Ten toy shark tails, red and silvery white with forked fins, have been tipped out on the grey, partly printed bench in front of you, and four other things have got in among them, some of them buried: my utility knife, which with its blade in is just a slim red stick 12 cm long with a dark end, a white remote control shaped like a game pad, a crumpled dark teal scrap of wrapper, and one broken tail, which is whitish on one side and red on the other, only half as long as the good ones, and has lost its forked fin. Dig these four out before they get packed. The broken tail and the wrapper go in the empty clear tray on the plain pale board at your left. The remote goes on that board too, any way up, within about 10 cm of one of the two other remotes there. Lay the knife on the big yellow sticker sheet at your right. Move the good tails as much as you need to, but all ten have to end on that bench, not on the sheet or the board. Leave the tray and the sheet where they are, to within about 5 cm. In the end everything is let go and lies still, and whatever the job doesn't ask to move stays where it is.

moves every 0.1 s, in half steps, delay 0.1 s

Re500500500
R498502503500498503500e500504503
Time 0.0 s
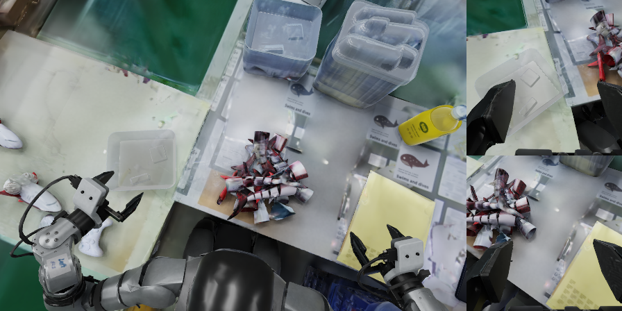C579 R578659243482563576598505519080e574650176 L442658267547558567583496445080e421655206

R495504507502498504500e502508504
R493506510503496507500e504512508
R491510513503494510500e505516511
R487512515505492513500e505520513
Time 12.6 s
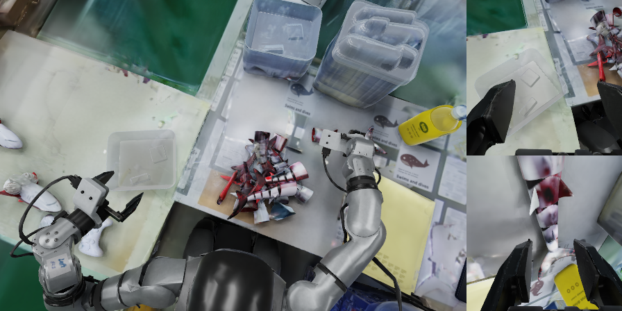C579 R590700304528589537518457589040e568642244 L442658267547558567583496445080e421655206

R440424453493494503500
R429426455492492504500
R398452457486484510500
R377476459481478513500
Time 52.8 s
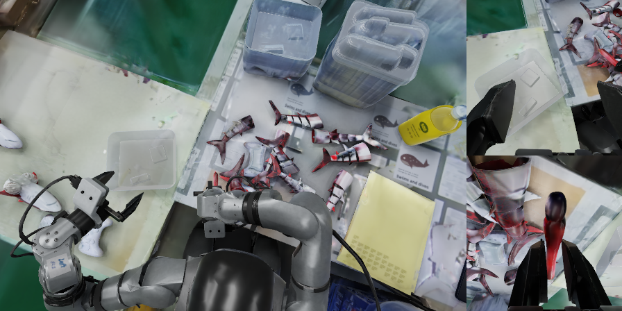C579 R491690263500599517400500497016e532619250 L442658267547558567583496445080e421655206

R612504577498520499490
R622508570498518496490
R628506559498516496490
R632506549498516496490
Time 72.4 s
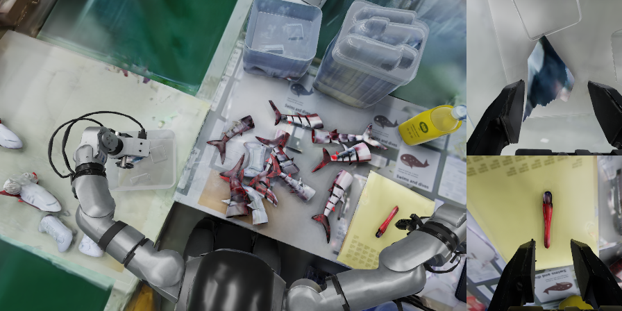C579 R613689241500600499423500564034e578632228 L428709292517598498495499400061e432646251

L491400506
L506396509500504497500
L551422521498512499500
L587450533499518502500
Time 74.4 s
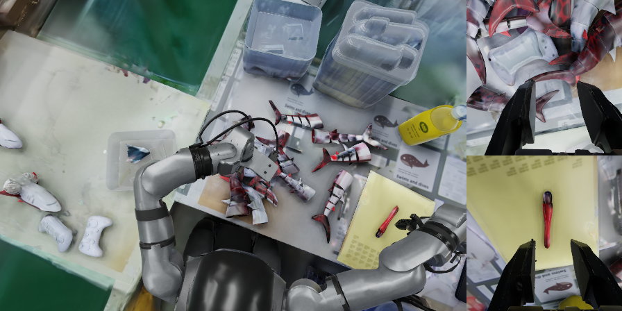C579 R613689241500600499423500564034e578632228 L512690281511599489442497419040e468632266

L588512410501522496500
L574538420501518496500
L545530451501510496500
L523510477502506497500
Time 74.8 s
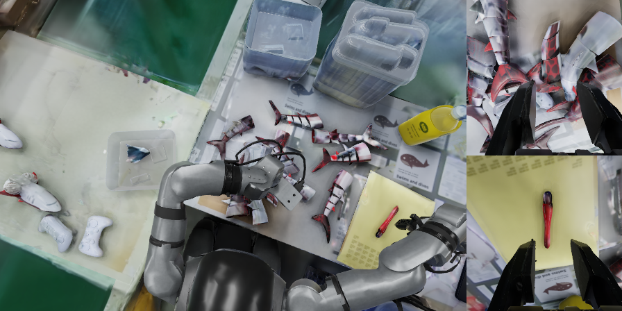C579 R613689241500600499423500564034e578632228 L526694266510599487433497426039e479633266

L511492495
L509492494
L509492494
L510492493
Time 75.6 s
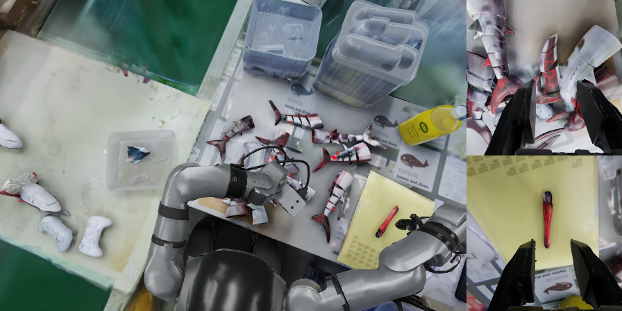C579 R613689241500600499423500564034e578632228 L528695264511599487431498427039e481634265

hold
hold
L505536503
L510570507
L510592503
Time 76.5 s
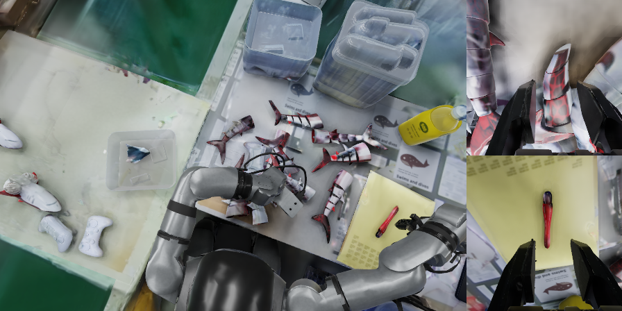C579 R613689241500600499423500564034e578632228 L531711263512598487431499427039e485645266

L498520499
L497512498499500502461
L497510498499500502461
L497508498499500502469
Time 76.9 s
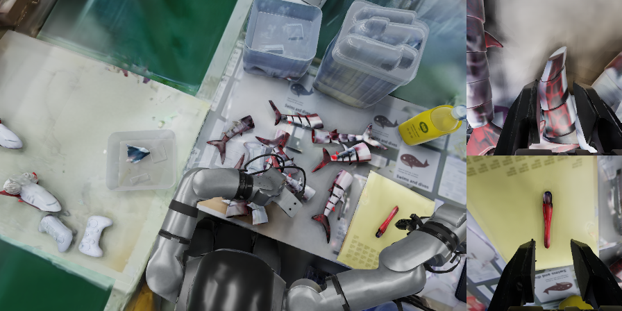C579 R613689241500600499423500564034e578632228 L531713264512599488431500427032e486647265

L495508497499500502469
L496508495499500502469
L509500487
L521492478
L517460483
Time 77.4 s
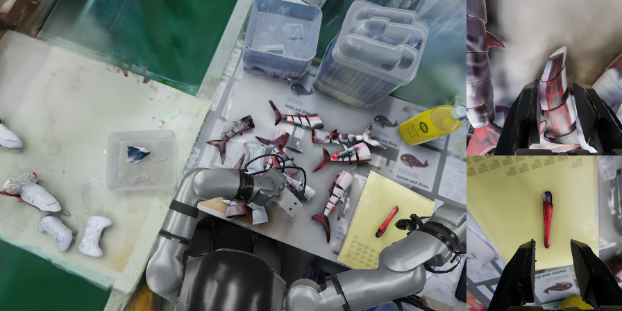C579 R613689241500600499423500564034e578632228 L532713264512599489431500427032e486646265

L509430491
L497408505
L492406504
L490406503
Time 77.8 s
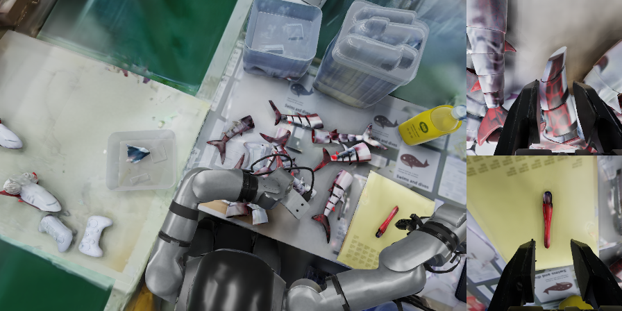C579 R613689241500600499423500564034e578632228 L533702264512599490431501427032e487640264

L489404505
L493438500
L498470496
L500492493
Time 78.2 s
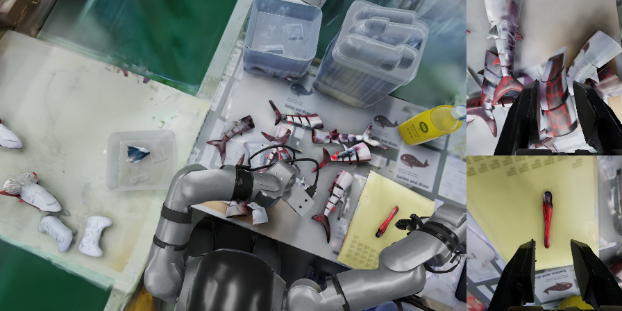C579 R613689241500600499423500564034e578632228 L532689265511599490432500427032e484631264

L502494497
L501494498
L503494500
L500494500
L502496501
hold
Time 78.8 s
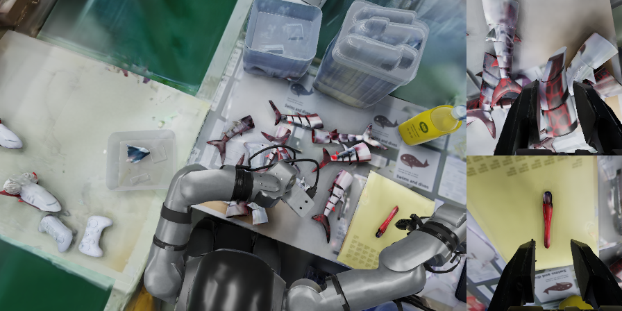C579 R613689241500600499423500564034e578632228 L532689264512599489432500427032e483631264

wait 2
L467498536500494500490
L434498569500488500490
L402500590502486501490
L390508582501488506490
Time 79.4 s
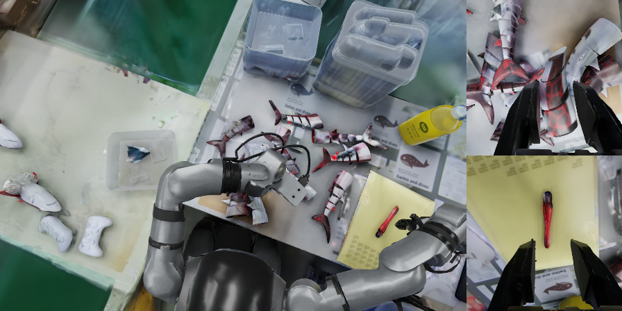C579 R613689241500600499423500564034e578632228 L525687272514598489436500423032e477630265

L383508571501488506490
L380508565501488506490
L376508554499488504490
L374508546499490504490
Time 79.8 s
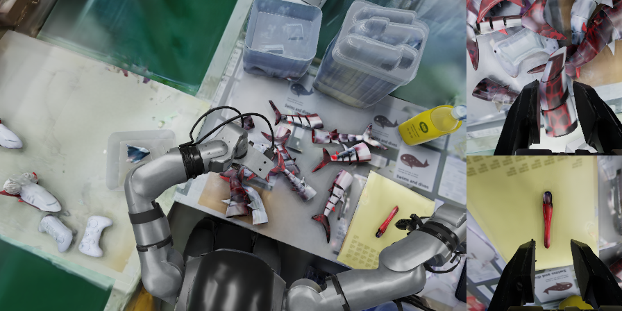C579 R613689241500600499423500564034e578632228 L505686286515599491445501417032e460630265

L368508534498488506490
L368506527498488506490
L365506514498486503490
L366506505498488503490
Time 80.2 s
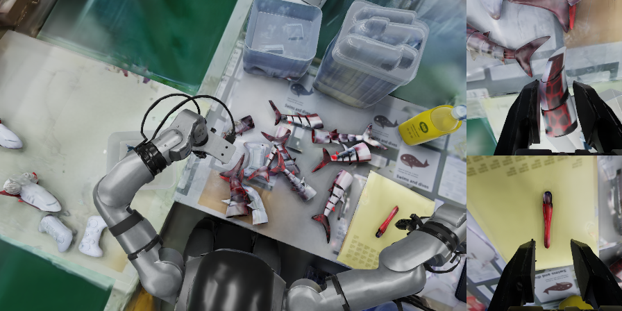C579 R613689241500600499423500564034e578632228 L482686292515599493453500412032e446632260

L365506493496488502490
L367506484496488502490
L368508472496486502490
L371510465496486502490
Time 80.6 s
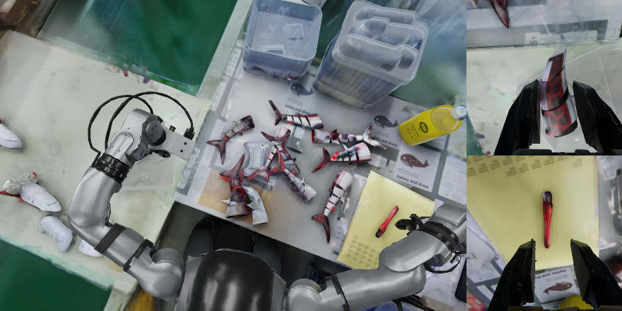C579 R613689241500600499423500564034e578632228 L458685292516599494462501407032e434633250

L395540458496490502490
L416566455496492499490
L461594465494496501490
L492604477
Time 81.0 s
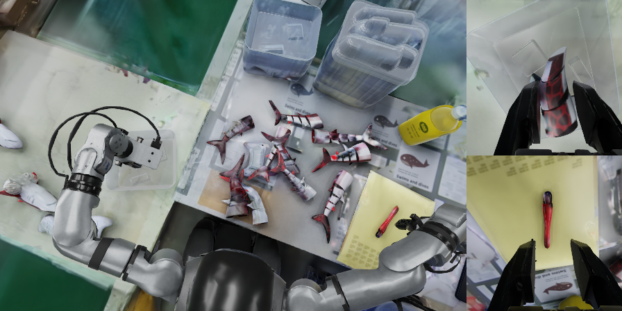C579 R613689241500600499423500564034e578632228 L440692285516599495469500405032e428636242

L509594487
L511580488
L507554490
L501540488
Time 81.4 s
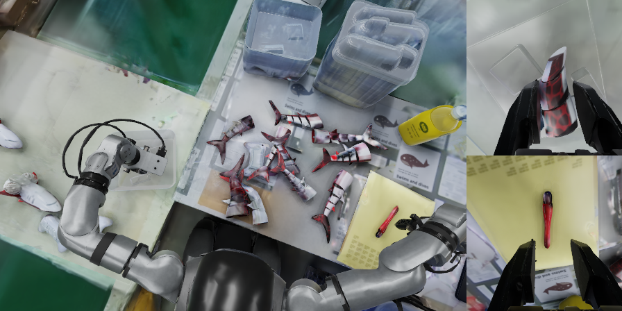C579 R613689241500600499423500564034e578632228 L441706284516599494468500405032e428639244

L497522490497498500515
L497516490497498500515
L497512490497498500513
L496512488
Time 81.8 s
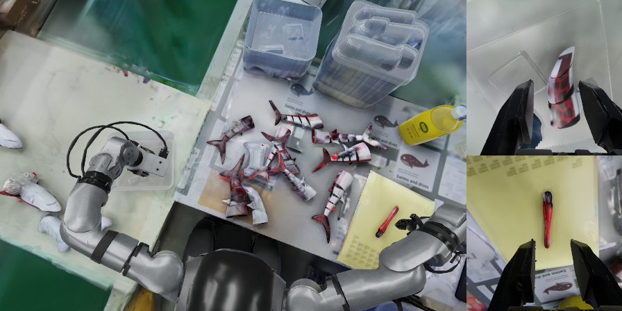C579 R613689241500600499423500564034e578632228 L442708284516599496469501405044e429639245

L495510487494500501500
L495510487494500501500
L496508488
L497508490
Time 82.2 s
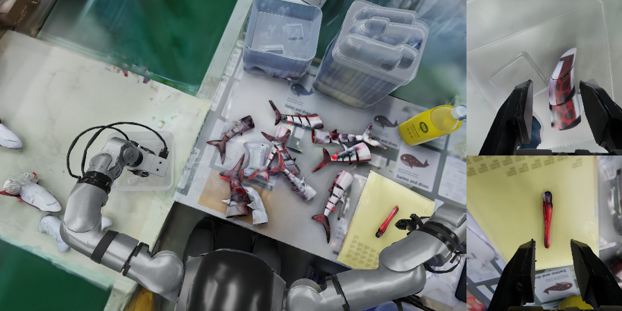C579 R613689241500600499423500564034e578632228 L442709284516599496469501405045e429640245

L497508490
L496506492
L496506492
L496506492
L496506492
L496506492
L496506492
L496506492
L496506492
L496506492
L497506490
L496506492
L490466493
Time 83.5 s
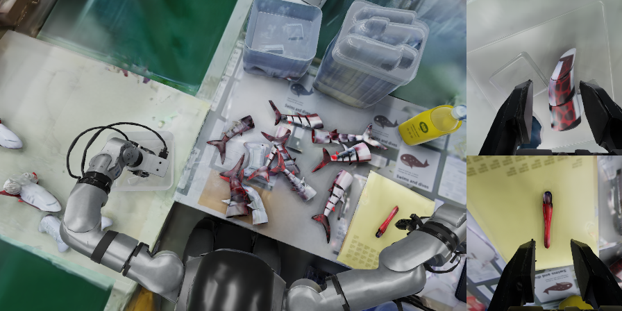C579 R613689241500600499423500564034e578632228 L442709284517598496469502405045e428639245

L483426496
L489394509499504502500
L501382526504510501500
L544408546508532506507
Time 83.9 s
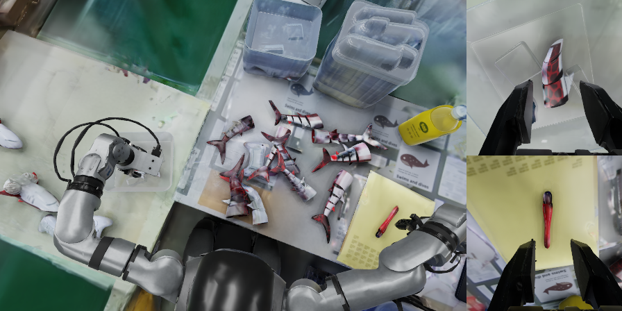C579 R613689241500600499423500564034e578632228 L439697283515599492469497405045e428637243

L584434565513548506507
L619466570515564510505
L631476568517564510500
L639484557521564508500
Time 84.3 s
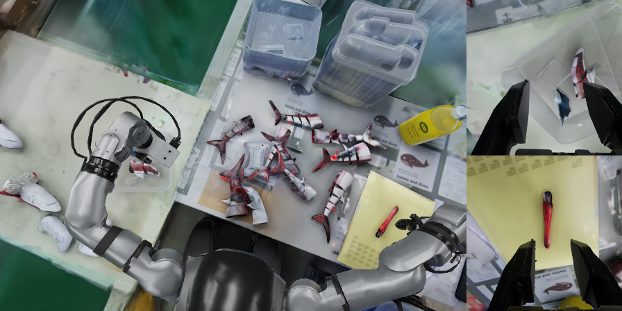C579 R613689241500600499423500564034e578632228 L453689292506599491443497418052e435635251

L645482549521564505500
L645480534522562503507
L648480527522562503508
L648478512523560502505
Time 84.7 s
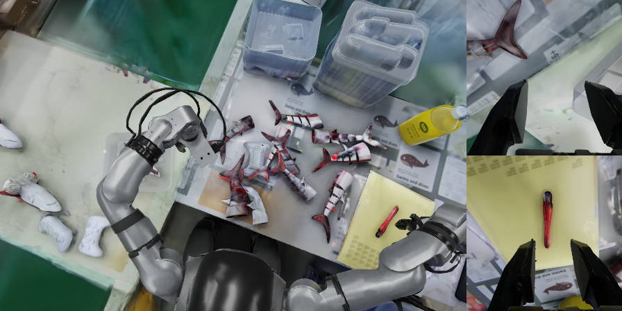C579 R613689241500600499423500564034e578632228 L478690297499600497415497447057e449634263

L651478504522560501500e603482521
L649476491522558501500e601480510
L645480483522558501500
L622508481518548498500
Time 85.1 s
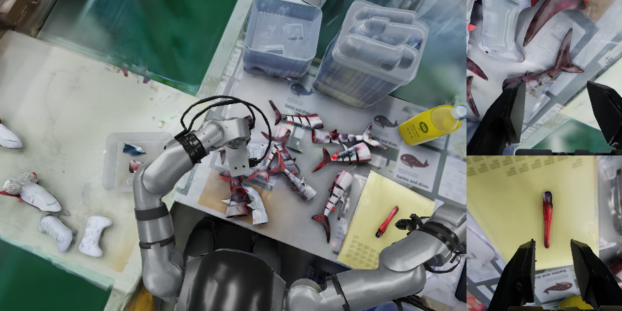C579 R613689241500600499423500564034e578632228 L504690295496600508402498482059e467634267

L610528487517542497500
L567518499512524496500
L531500508508510496500
L507484515506500495500
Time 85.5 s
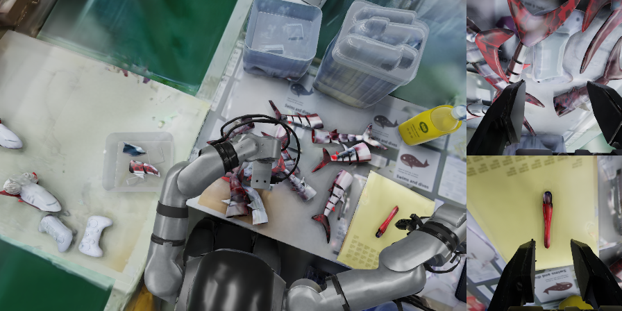C579 R613689241500600499423500564034e578632228 L520695291498599514400497505059e480637267

L507486507505500496500
L507484507505500496500
L508486506
L507486505
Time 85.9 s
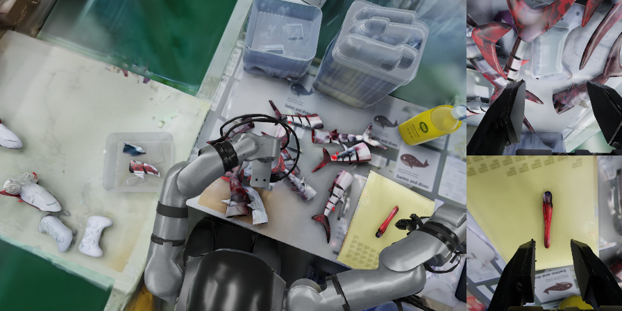C579 R613689241500600499423500564034e578632228 L520695292499599515400498505059e480637267

L505488503
L503492502
L502496501
hold
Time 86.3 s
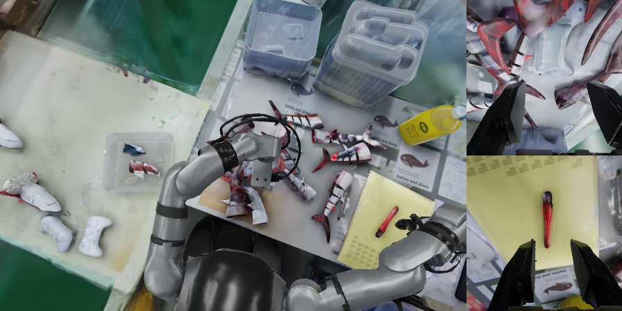C579 R613689241500600499423500564034e578632228 L520694293500599516400499505059e480636266

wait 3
L506534512500488500500
L513568524500476497500
L508590530501478498500
L498588530502488501500
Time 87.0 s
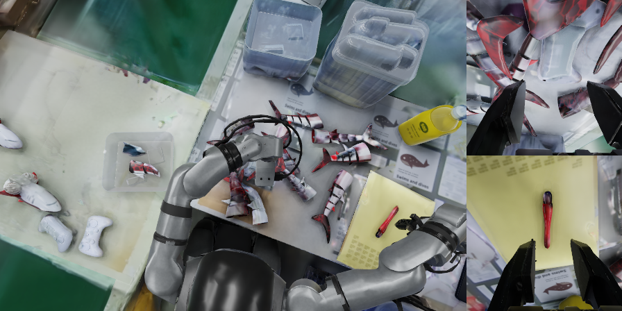C579 R613689241500600499423500564034e578632228 L523700294500599515400501499059e483641266

L494568523
L493552517
L492532511
L491522506
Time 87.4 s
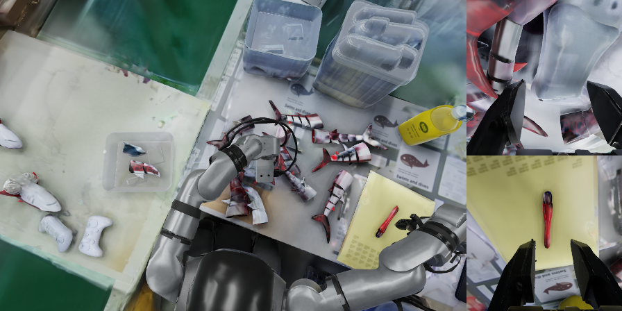C579 R613689241500600499423500564034e578632228 L523711297500599516400501495059e487650265

L490512503500500503460
L494510498500500503460
L494510498500500503460
L494510498500500503460
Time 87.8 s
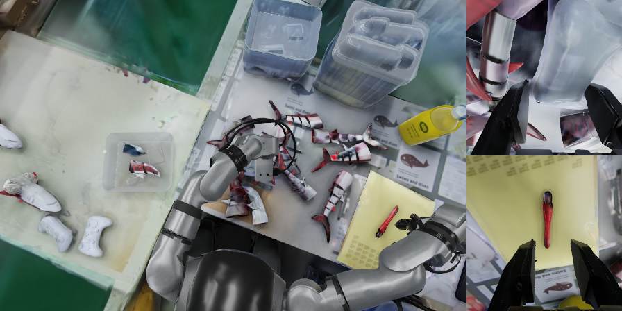C579 R613689241500600499423500564034e578632228 L523712298500599517400501495052e488651264

L492510497499500504460
L488506514502500504490
L483504527505500503490
L478494538506500502490
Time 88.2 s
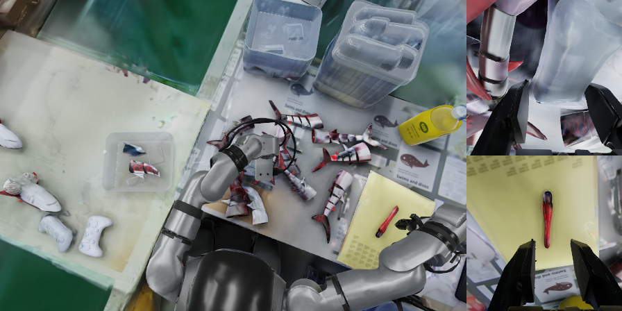C579 R613689241500600499423500564034e578632228 L523712299500598518400501496052e489651264

L474484543509498501490
L478458531506498502490
L487436518
L486414502
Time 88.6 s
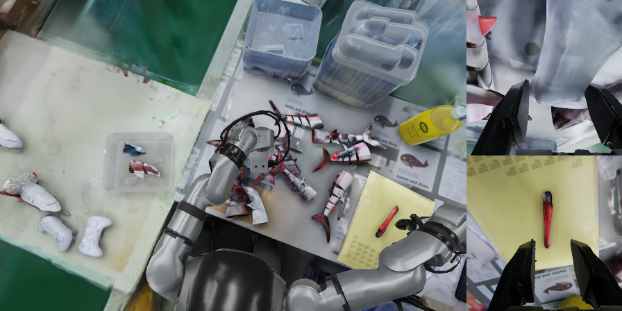C579 R613689241500600499423500564034e578632228 L519708305499598522400500495052e489651263

L484404491
L482404477
L495410465496506499490
L496440478
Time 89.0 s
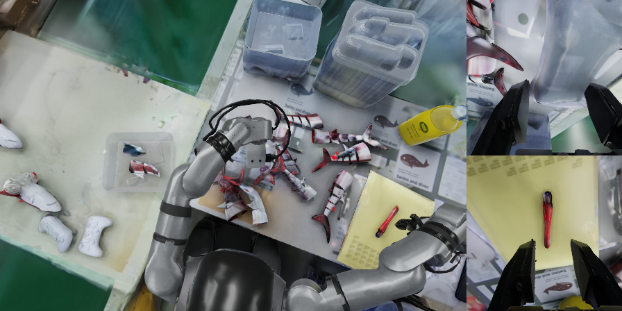C579 R613689241500600499423500564034e578632228 L515691306498597523400500494052e481639267

L502472487
L506492492
L505492496
L504492498
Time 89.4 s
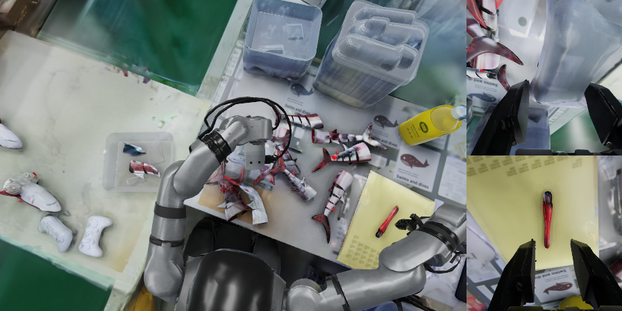C579 R613689241500600499423500564034e578632228 L514687303498598522400499495052e478635266

L506492499
L504494501
L503496500
hold
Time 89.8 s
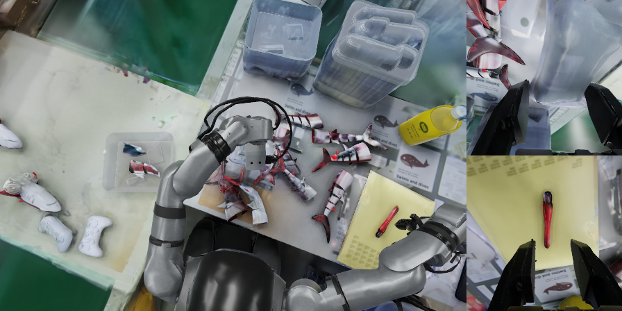C579 R613689241500600499423500564034e578632228 L514686303499598522400500495052e478635266

hold
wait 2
L453500518500480500490
L405500533498462499490
L369502539497448500490
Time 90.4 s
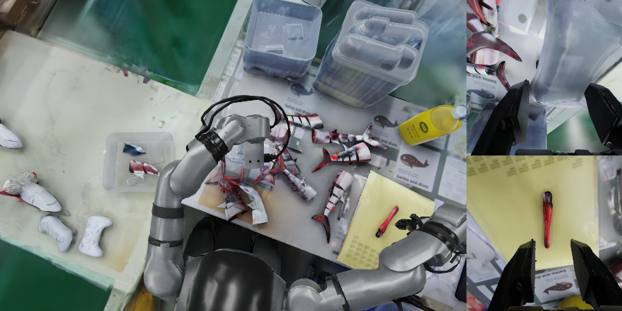C579 R613689241500600499423500564034e578632228 L510685305499598522401501489052e475634267

L367508528496450502490
L364512516496448502490
L361512509496448502490
L361514499496448502490
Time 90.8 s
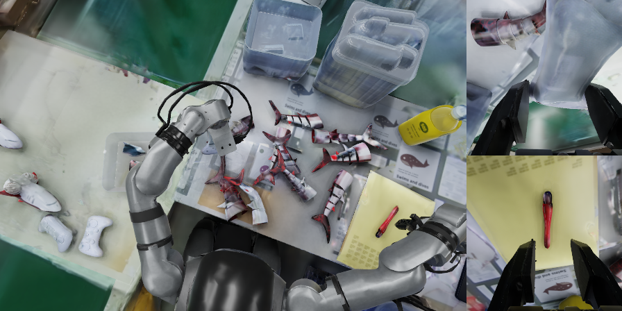C579 R613689241500600499423500564034e578632228 L485684311493598520410502457052e460632266

L365512493494448501490
L363512482494446501490
L365510476494446501490
L366510464496446502490
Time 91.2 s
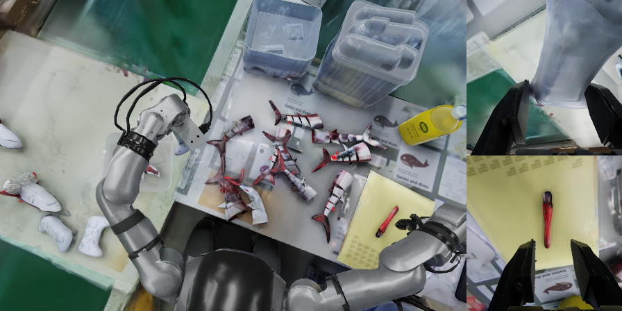C579 R613689241500600499423500564034e578632228 L460685310487598516429502429052e447632261

L371508460496448502490
L375508448496448502490
L374508442496446502490
L379506432496446502490
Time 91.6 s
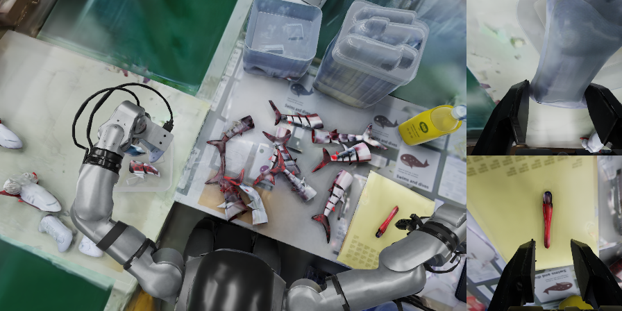C579 R613689241500600499423500564034e578632228 L437685303485598510458502409052e436633252

L383506427495446504490
L389506414495444504490
L396508409495444504490
L403508399495444504490
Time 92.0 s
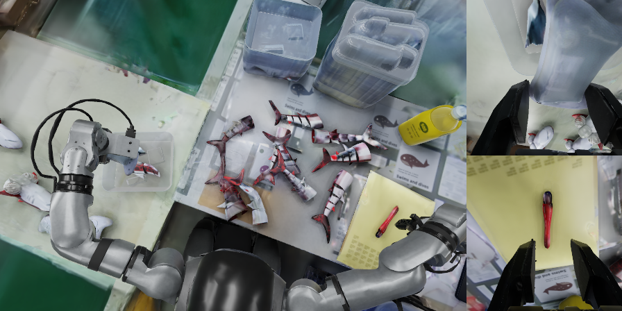C579 R613689241500600499423500564034e578632228 L416685289484599504493503400052e427635240

L408506395493446503490
L416508391493446503490
L423508391495446504490
L435536405497456505490
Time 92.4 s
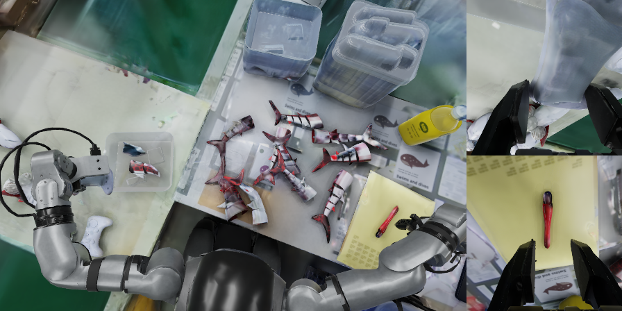C579 R613689241500600499423500564034e578632228 L400686270486599497529501404052e423640227

L448560424495468507490
L463588452494484505490
L472602468492492504490
L479596478492498504490e502482543
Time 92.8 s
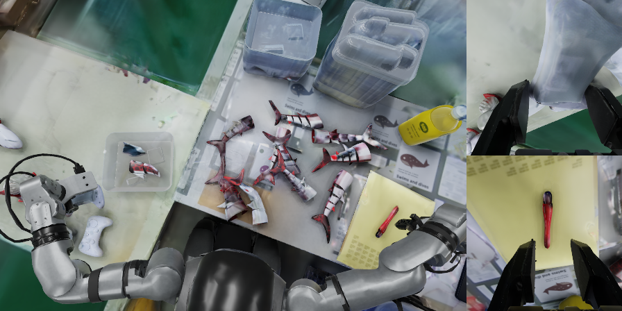C579 R613689241500600499423500564034e578632228 L392697259486599495547502412052e422643221

L482582480492500504490e505476555
L488558482493500503490
L493538490
L492520484494498501514
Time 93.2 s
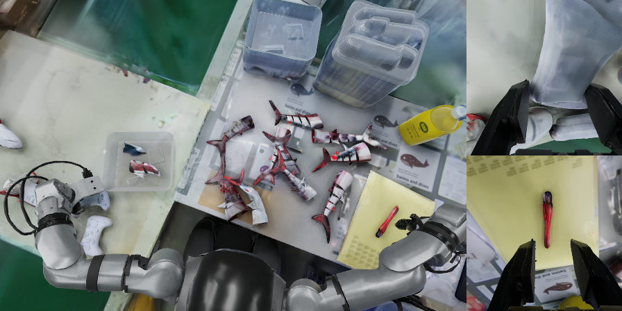C579 R613689241500600499423500564034e578632228 L390709258485599494546502411052e423640228

L491510481493500503512
L491504481493500503511
L491504481493500503500
L493504485493502503500
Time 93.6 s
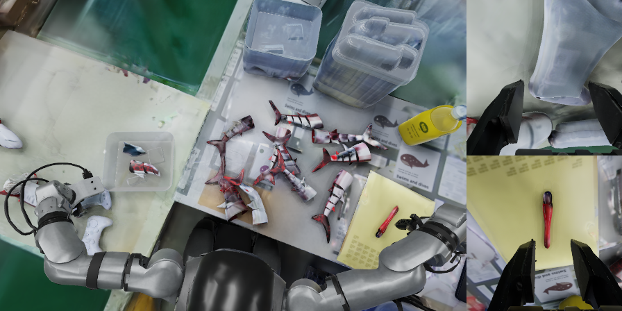C579 R613689241500600499423500564034e578632228 L390710258486599495548502412063e423640229

L492504484492502504500
L495502487493500503500
L494502491
L497502493
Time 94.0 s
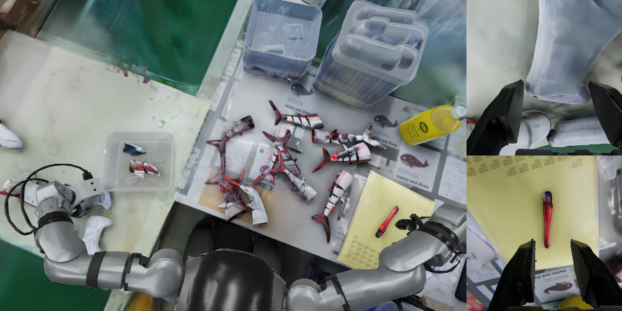C579 R613689241500600499423500564034e578632228 L390711256485599493547501412063e423640229

L498500496
hold
hold
L502500504
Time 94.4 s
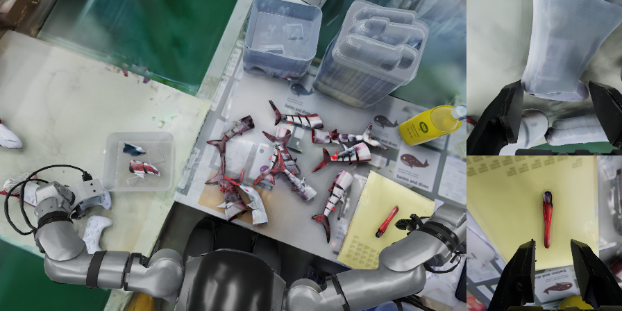C579 R613689241500600499423500564034e578632228 L389711255484598491547500412063e423640230

L502500504
R500500500500500500516 L507474505500500500506
R500500500500500500516 L510446507500500500506
R500500500500500500524 L510422510
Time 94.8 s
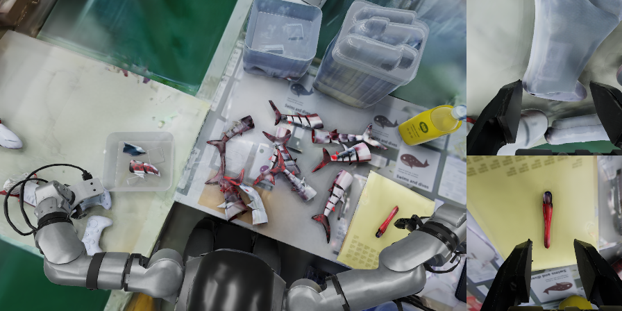C579 R613689241500600499423500564045e578632228 L390709256486599492548499412067e423640228

R500500500500500500517 L511412513
R500500500500500500524 L512404518502504504511
R500500500500500500516 L513400519503504502511
R500500500500500500509 L510432514503504502507e503482492
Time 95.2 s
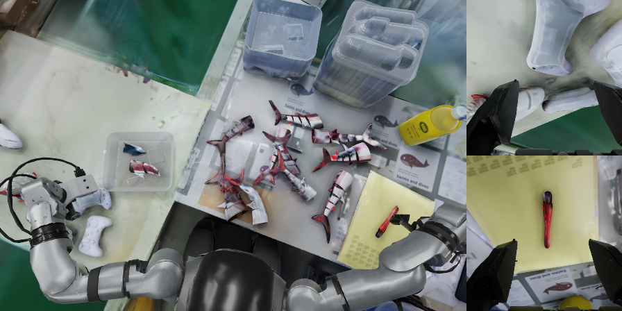C579 R613689241500600499423500564075e578632228 L392695256486599491548499412075e422640220

L504466508e503484500
L504488508
L506492519508504499500
L505496511
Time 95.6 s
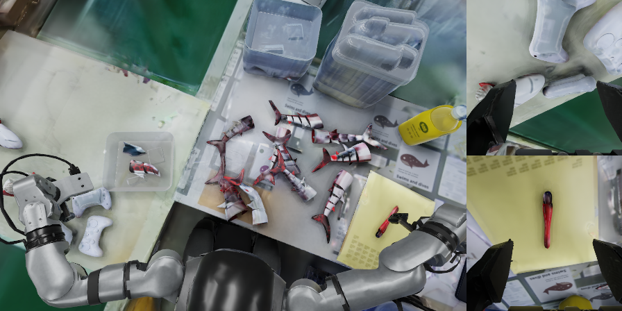C579 R613689241500600499423500564079e578632228 L392689256484598490548499412079e423638219

L504496508
L504498505
hold
hold
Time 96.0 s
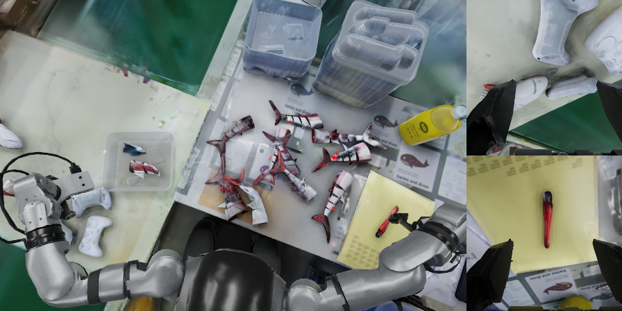C579 R613689241500600499423500564079e578632228 L393688258484598492547500412079e423638219

hold
hold
hold
hold
